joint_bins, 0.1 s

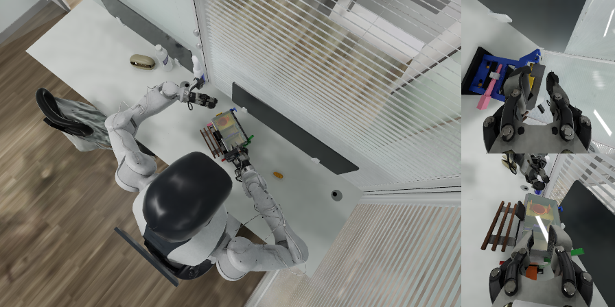R joints -39 -43 14 -120 -55 3 13, 374 64 262, 44 87 -21, 88 -37 30, 23. L joints 56 -30 -51 -72 -55 -7 -52, 504 309 212, 54 -78 -31, 19 -24 95, 24. Camera 139 -96 1312, 17 13 -98, 63 -77 1

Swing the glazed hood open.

125 124 127 128 117 129 128 52 128 128 128 128 128 128 128 50
